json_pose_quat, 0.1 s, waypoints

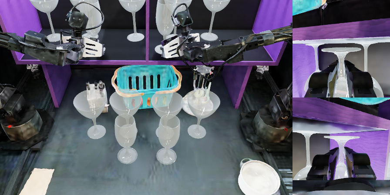R 187 -64 292, 81 52 -27, -55 84 -2, 9. L 185 193 292, 92 -28 -27, 29 96 2, 4. Camera -635 2 745, 75 0 -66, 1 -100 1
{"right": {"position": [0.187, -0.064, 0.292], "rotation": [0.581, -0.233, 0.763, 0.164], "gripper": 0.009}, "left": {"position": [0.185, 0.193, 0.292], "rotation": [0.600, 0.123, 0.786, -0.083], "gripper": 0.004}}

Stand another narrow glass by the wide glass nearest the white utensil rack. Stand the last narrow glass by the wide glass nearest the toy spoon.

{"right": {"position": [0.161, -0.075, 0.301], "rotation": [0.584, -0.228, 0.761, 0.165], "gripper": 0.000}, "left": {"position": [0.158, 0.191, 0.300], "rotation": [0.604, 0.124, 0.783, -0.085], "gripper": 0.000}}
